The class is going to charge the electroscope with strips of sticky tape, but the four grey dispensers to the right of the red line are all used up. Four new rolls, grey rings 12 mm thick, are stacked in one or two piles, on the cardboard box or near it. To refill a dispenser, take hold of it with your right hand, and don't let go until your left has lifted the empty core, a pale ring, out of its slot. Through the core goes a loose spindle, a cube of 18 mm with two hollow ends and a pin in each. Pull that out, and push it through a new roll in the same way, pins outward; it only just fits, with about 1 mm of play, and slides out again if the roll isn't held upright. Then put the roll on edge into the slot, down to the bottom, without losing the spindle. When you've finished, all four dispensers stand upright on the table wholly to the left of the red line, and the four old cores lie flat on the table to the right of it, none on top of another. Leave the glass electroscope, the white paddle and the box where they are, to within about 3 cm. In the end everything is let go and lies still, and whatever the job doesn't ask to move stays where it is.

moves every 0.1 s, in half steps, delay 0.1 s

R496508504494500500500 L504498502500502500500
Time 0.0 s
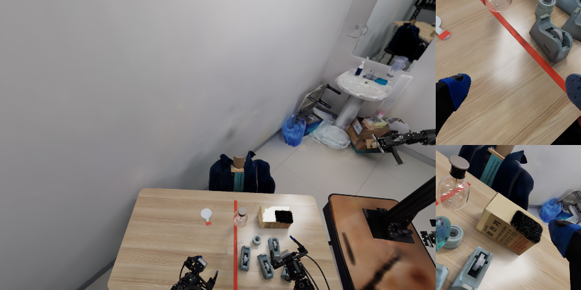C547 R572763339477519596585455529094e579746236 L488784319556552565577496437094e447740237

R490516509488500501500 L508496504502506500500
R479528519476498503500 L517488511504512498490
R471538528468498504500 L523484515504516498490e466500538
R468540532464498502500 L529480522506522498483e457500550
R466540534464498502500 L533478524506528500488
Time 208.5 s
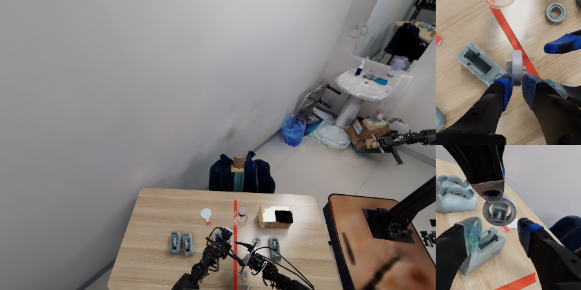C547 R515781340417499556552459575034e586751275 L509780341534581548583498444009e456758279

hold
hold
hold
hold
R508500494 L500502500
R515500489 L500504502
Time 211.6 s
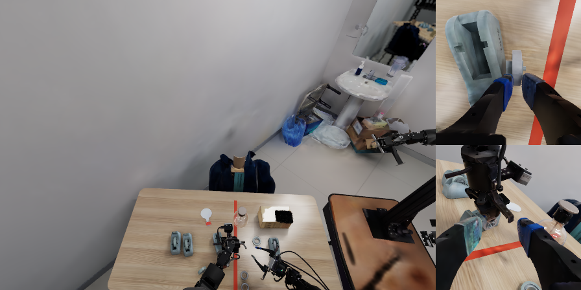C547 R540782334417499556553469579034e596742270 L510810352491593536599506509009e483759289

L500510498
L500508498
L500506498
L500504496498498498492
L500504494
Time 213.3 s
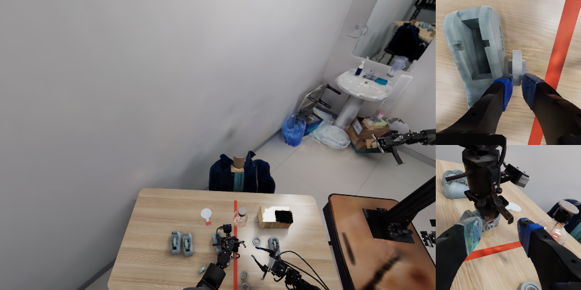C547 R540782334417499556553469579034e596742270 L509811352491593534599505511009e485759288

hold
L498500500
hold
L496500500
L494500500
L492500498
L492500498500498498492
L492502498
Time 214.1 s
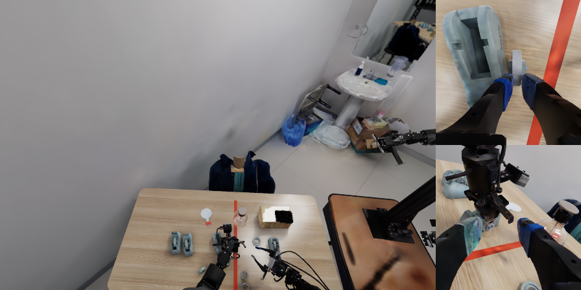C547 R540782334417499556553469579034e596742270 L510811352492594534599504511009e485759288

L490502501
L494502500
L494502500
L496500500
L496498500502502500492
L498494502
L500494500
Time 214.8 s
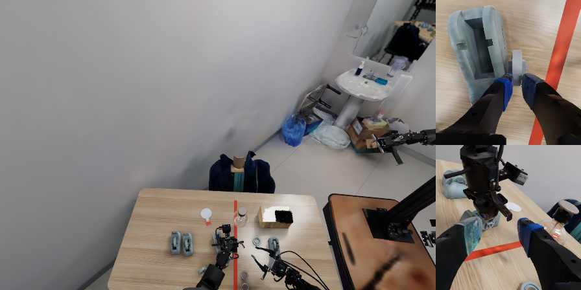C547 R540782334417499556553469579034e596742270 L509811352493593535599504511009e484760287

L502490500502504500492
L502486500504506500492
L504482500506508500492
L504480498506510500492
L504478496506512500492
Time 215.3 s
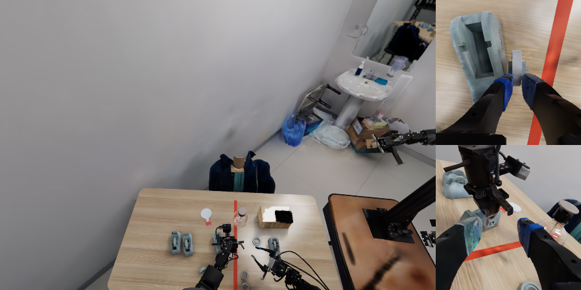C547 R540782334417499556553469579034e596742270 L509807352495592538600502508009e482760286

L502478494508512502492
L500476492510514501492
L499476490508516500492
R494502500 L497476488510518499492
R486500501 L499474486510520501492
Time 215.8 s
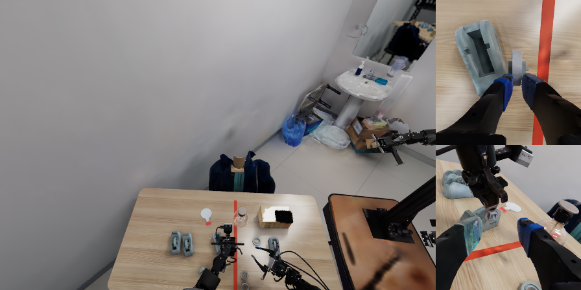C547 R540782334417499556553469579034e596742270 L510801351501589545600501496009e478761283

R472500504 L499476482510522501492
R462502504498500500500 L499474484510522499492
R454500507 L497474484510522499492
R452500507498500502500 L499474484508522500492
R450500505 L499472484508522500492
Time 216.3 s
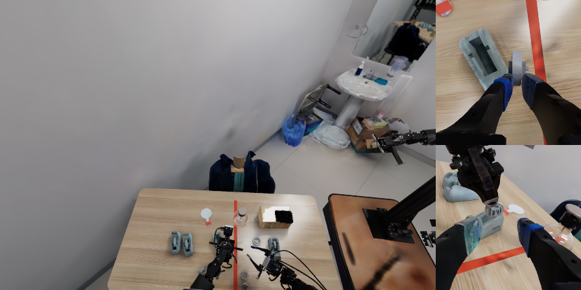C547 R534782335417500556553470579034e594744270 L509794348510585552598501478009e471762280

R450500505 L497470484508522500492
R450498507498498502500 L497470482506522500492
R450498507 L497470482504524500492
R458498508 L497470486504524500492
R466500508 L493470490504520500492
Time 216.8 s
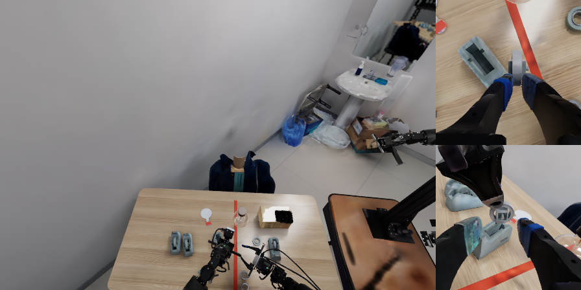C547 R523782336417499556554473580034e590748272 L510787343522582553591501459009e464761278

R478500507 L494480494504512500492
R482502509 L494482496504508500492
R485502511 L498484494502510500492
R487502511 L498486494502510500492e474490509
R489504511 L496488496502508500492e475488511
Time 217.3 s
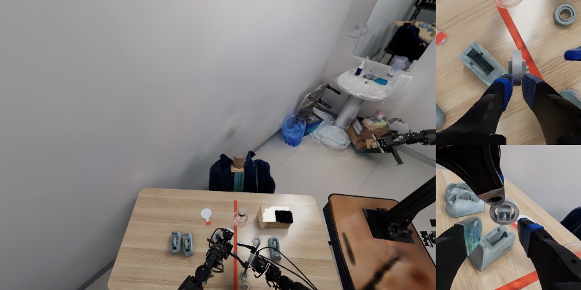C547 R518781338417498555554473580034e587750274 L509782341529581551586501449009e460759278

R486506509 L496488498502508502492
R486504509 L500486500502506500492
R488502507 L500490500502506500492
R492504506 L500492500
R494504504 L498494502
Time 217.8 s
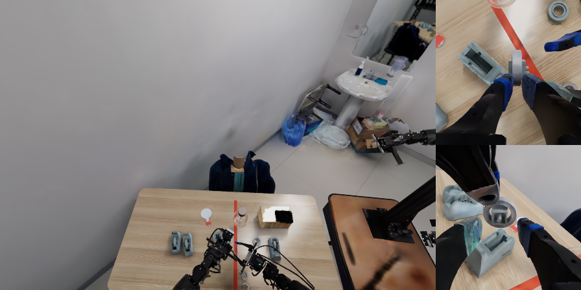C547 R515781340417498555554473580034e586751275 L509780340532581550583501444009e457758279

R496504502 L498494504e488494509
R498504502 L498496504e488494509
R498504500 L498496504
R498504500 L502498502
hold
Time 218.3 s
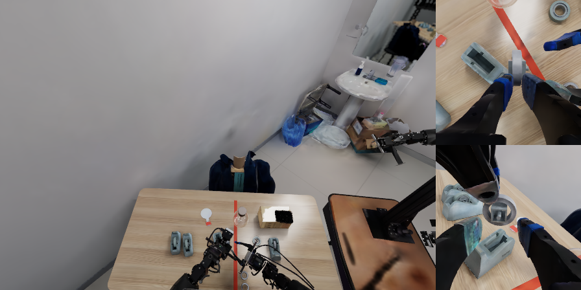C547 R515781340417499555554473580034e585751275 L508780340532581550583502444009e455757280

hold
hold
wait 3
R496504504496502502500
R490506509494502502500
R490504509
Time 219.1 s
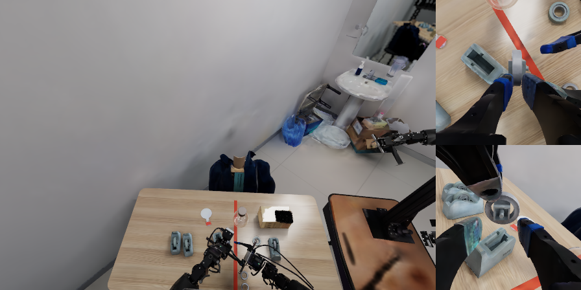C547 R514782340417500556554473580034e585751276 L509779341532580550583502444009e455757280

R490500509
R488502509496502502500
R488502507
R490500505
R494500504
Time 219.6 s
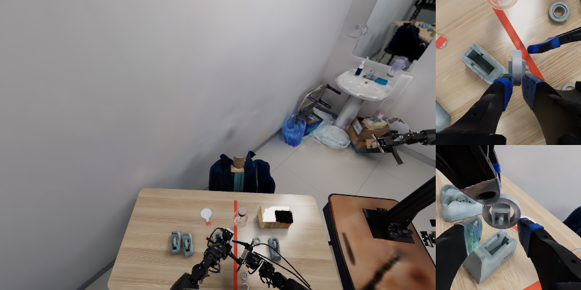C547 R512783342418500557555475580034e582753277 L508779341532580550583502444009e455757280

R496500504500500502474
R498500502500500500474
R500498502500500500486 L504500496
R500496500500500500492
R500498502500500500492
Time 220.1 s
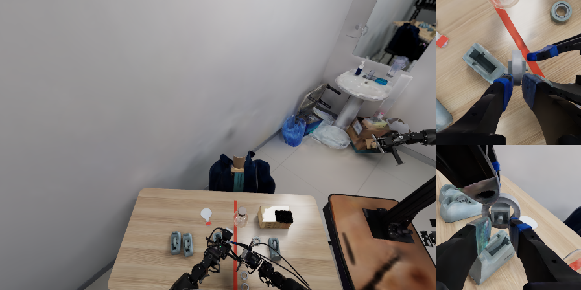C547 R511783343418500557555475580017e582753277 L508780341531581550583503445009e455757280

R500498500500500502492
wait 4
R504500498
R508500494
R521498489
R531496484502500498490
R553488489514506495490 L496502502
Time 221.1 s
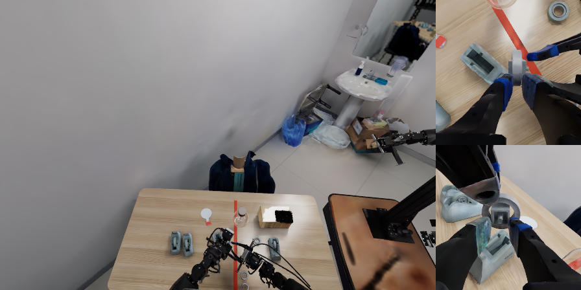C547 R512783341418500557555475580017e583752276 L509779340532581550583502444009e455757280

R570482494524510495490 L494502504e486492507
R556486501520510495490 L492502502e484490509
R556488501518510493490 L492504500496500498492
R564482499524512493490 L494506498492498494492
R562484499522510493490 L494508498492498494492
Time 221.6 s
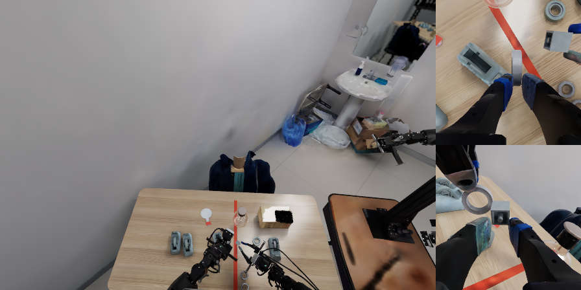C547 R526779341422493562560461570017e589749273 L509780340534581548583499444009e454756281

R564486501522510491490 L492516492485498489492
R570484500526512491490 L489522487477496485492
R566488500522512491490 L485524489479494489492e480490497
R554494499516510493490 L487526487475496485492e478488499
R546492497516508493490 L483530483469494482492
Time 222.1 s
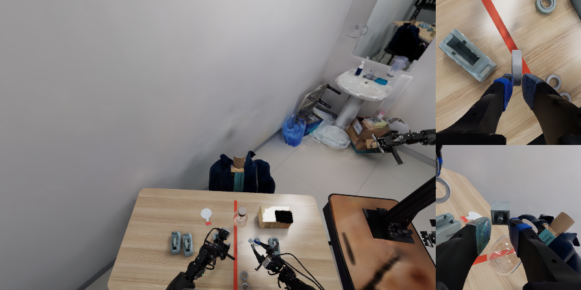C547 R540774341428484567563445555017e593746270 L508783337542583536582481446009e452756280

R530496498510504495490 L479532485467492482492
R514500499 L483534483467494482492
R504502500 L511544481469494482492
R504500500 L533552482471494484492
R504500498 L535534486481496487492
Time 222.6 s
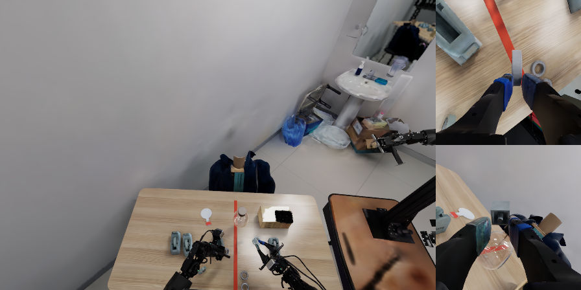C547 R545774341429482568563441550017e594745269 L507792333554583516579456457009e451755279

L545530486485498489492
L555534489485498489492e527510515
L567544484481498487492e537512518
L544526494487498491492
L544526494487498491492
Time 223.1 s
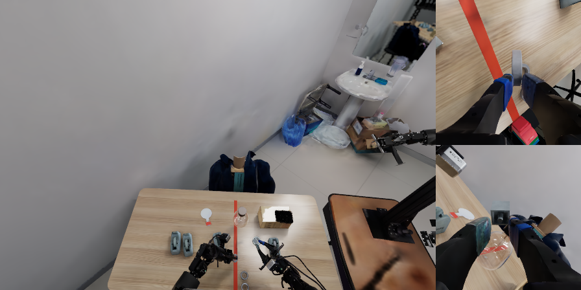C547 R545773341429482568563441550017e594745269 L518801329562579505575443466009e459758281

L554534495487498491492
L567542488483498489492
L548526493488498493492
L544528496490498493492
L548538497487498491492
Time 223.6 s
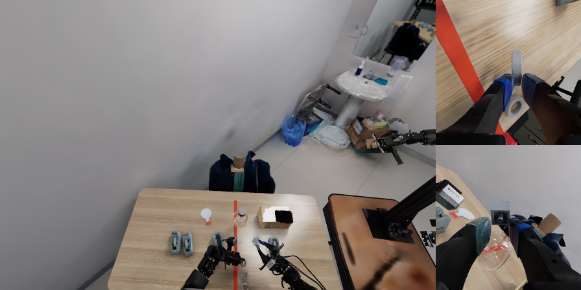C547 R545773341429482568563441550017e594745269 L529810327567574497571435473009e468760283

L538530492490498493492
L518520499
L506518506
L500518504
L500510504
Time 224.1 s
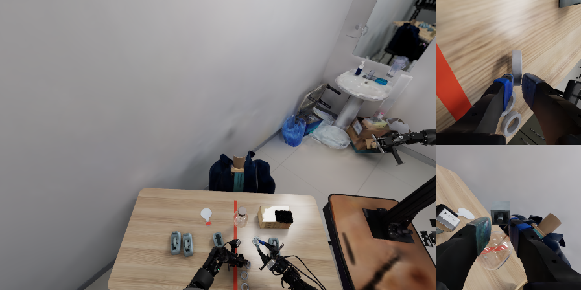C547 R545773341429482568563441550016e594745269 L535816326570571494568431477009e473761286

L500504504500498502519
L498504502498498502519e493496510
L498504502500500502515e492496508
L494502506
L490502509
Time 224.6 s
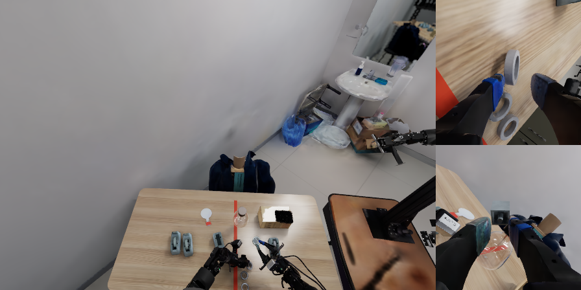C547 R545773341429482568563441550016e594745269 L537816325571570493567430477027e474760287

L494500504
L498500504
hold
hold
L494498498
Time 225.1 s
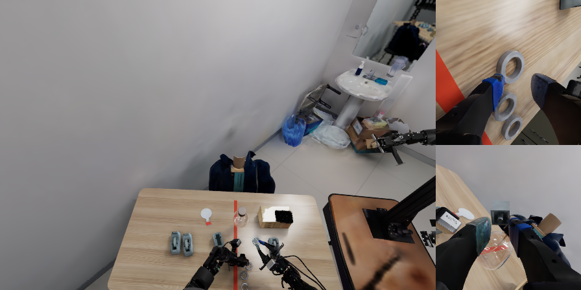C547 R545773341429482568563441550016e594745269 L536817327570571494568431476027e473760287

L486494499
L472486502
L462482500502500502500
L450476503512504505500
L446470501522508507500
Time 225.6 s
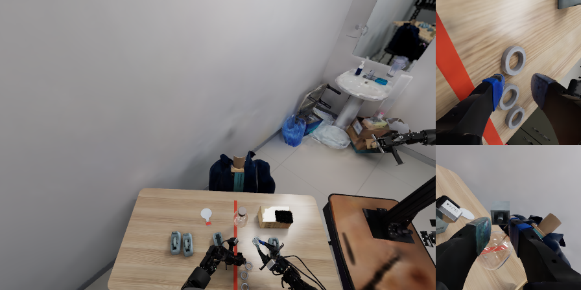C547 R545773341429482568563441550017e594745269 L531813328570572496568432474027e468760286

L444464501531510508500
L444462499533512510500
L436468494535512512500
L427474490535512512500
L449490487520508507500
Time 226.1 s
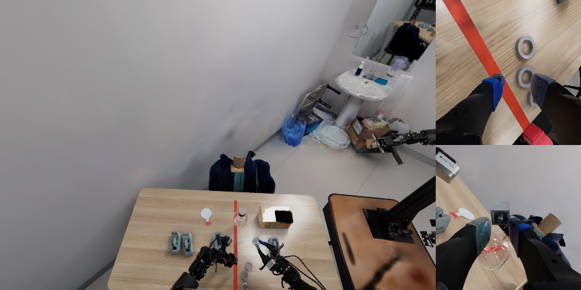C547 R545773341429482568563441550017e594745269 L518804328564576510569447451027e455757279

L447498481516508507500
L437498477520508507500
L425500476523508509500
L422504472521510511500
L424504468521510511500
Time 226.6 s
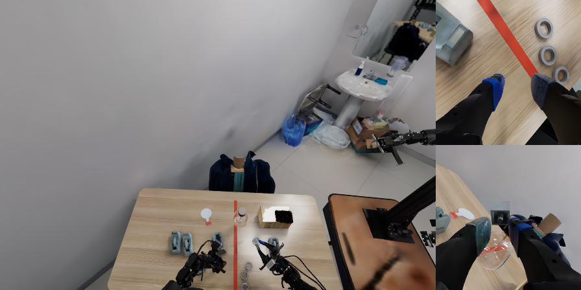C547 R545773341429482568563441550017e594745269 L503802325562576521568462437027e443750271

L424502468521510509500
L422506466521510509500
L420510466521510511500
L424512464519510511500
L436522467515508509500
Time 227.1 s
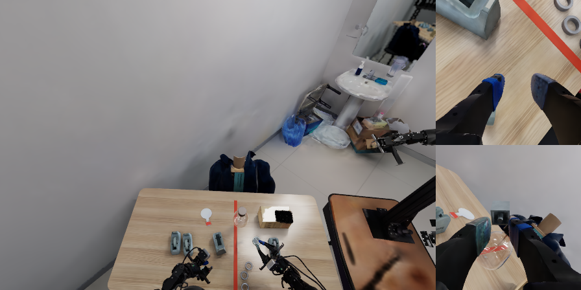C547 R545773341429482568563441550017e594745269 L486801321559573534564482425027e433738263

L446530473513506509500
L459528478510504507500
L467522484508504506500
L471518488506504504500
L479514491
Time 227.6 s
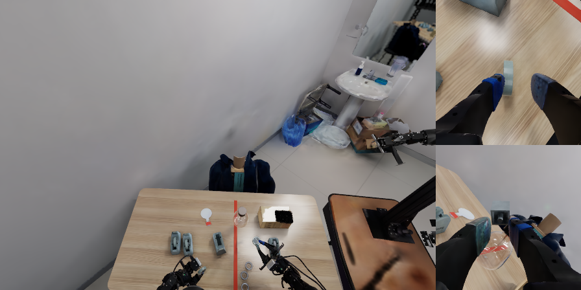C547 R545773341429482568563441550017e594745269 L476806317557571540561495421027e430733260

L485514491502502502500
L490512493
L489516491502500502500
L489516491502502502500
L489516491502502502500
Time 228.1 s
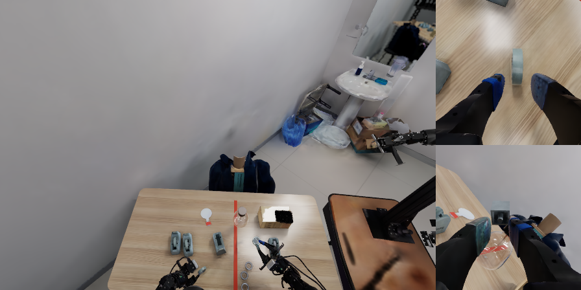C547 R545773341429482568563441550017e594745269 L472809317557571542559500420027e430733260

L494512492
L500506494
L502502496
L502502496
L502502496
L502502496
L502502498
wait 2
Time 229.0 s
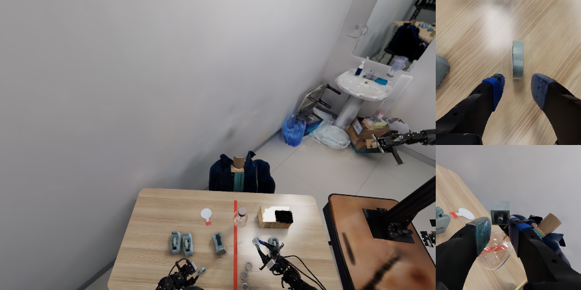C547 R545773341429482568563441550017e594745269 L471810316556571542559501419027e430734260

hold
L504510500
L506516500
L506512502
L508506508
L509506510
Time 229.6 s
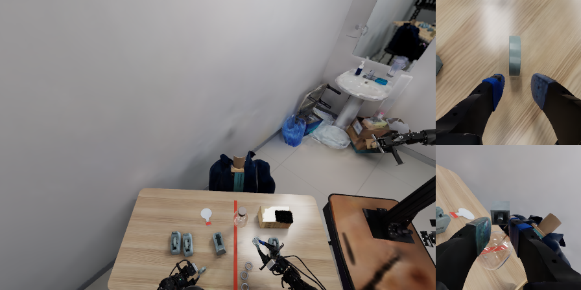C547 R545773341429482568563441550017e594745269 L471813315556572541559501419027e432736260

L511510509
L506508508
L508506508
L508506508
L506506506502500500473
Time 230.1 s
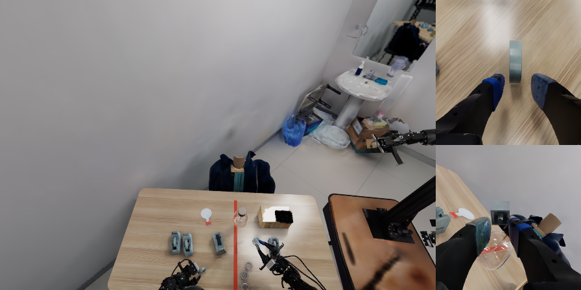C547 R545773341429482568563441550017e594745269 L473815316556571542559501419027e433738260

L502502504502500500473
L500500504500500500486
L500498504500500500489
L500498504502500500489
L500498502502500500489
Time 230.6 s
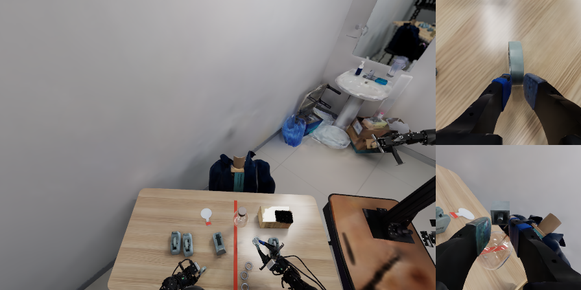C547 R545773341429482568563441550017e593745269 L474816317556571542559501419012e433739260

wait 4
R492502498500498500490 L500486500
R484506495502494500490 L500474500
R468510492502486502490 L510452507498498502490
R453516489502480502490 L517440515498494504490
R464510492502486502490 L519450513
R464510492502486502490 L527460515498496502490
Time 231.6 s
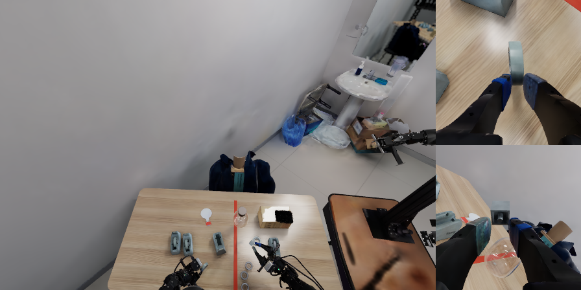C547 R540776339423481561559440555017e591747271 L477806319555571544561501421012e431735260

R455514488504480502490 L535462524494490504490
R451514489502480504490 L548452533498490502490
R454512493502482504490 L550450541502490502490
R454514493502482502490 L556450543502488502490
R454514493502482502490 L556450543500488500490
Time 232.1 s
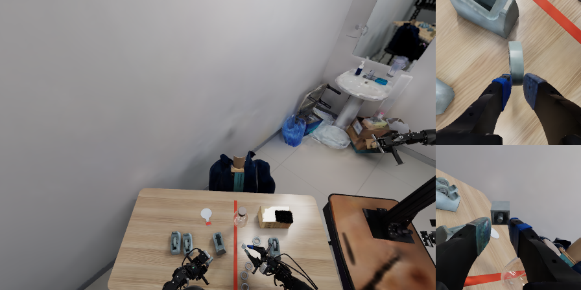C547 R530779336415478549551440562017e586751276 L485798324547577544568501427012e432737261

R458508498502486502490 L560448541500490498490
R464506504502490502490 L559446545502490500490
R466504504502490502490 L560446543502490500490
R472504506502494502490 L554452539502490500490
R480500507 L548458533502492498490
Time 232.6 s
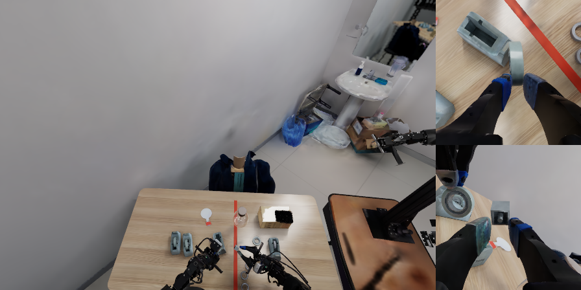C547 R521781336411477540546440566017e580753280 L497788332539580546575501434012e440748268

R486500507 L540464528502494498490
R490500505 L531470524
R490500505 L525476519502496500490
R492500502 L517482515
R492500502 L517486511
